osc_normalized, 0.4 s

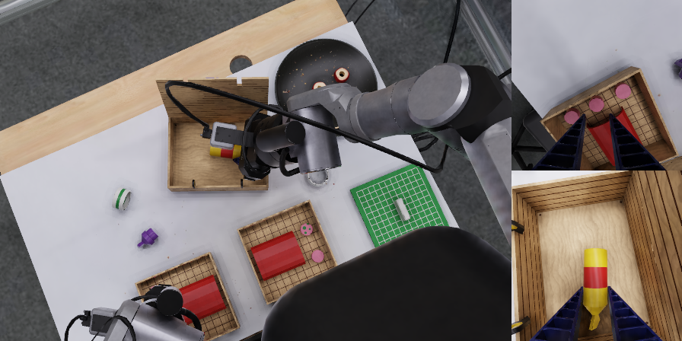R 389 -33 25, 27 43 -86, 84 -54 0, 32. L 162 225 59, 9 15 -99, 86 -51 1, 33. Camera 171 29 1129, 15 -7 -99, -43 -90 0

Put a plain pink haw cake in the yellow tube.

[0.005, 0.001, 0.000, -0.002, -0.001, -0.006, 0.13, 0.000, 0.000, 0.000, 0.000, 0.000, 0.000, 0.35]
